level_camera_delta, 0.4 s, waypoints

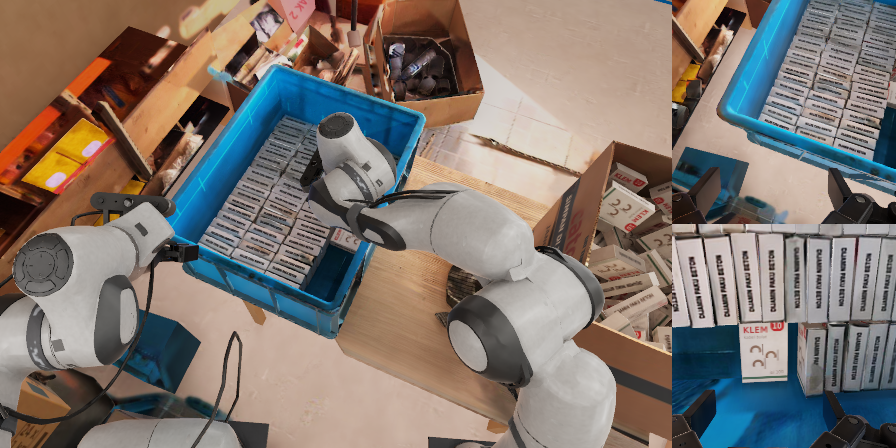R 51 979 566, 13 99 6, 41 -11 90, 88. L -313 761 350, 3 88 47, 100 1 -8, 88. Camera 1152, 1 88 47, 100 -1 0

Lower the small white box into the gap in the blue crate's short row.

R500434489495499502500
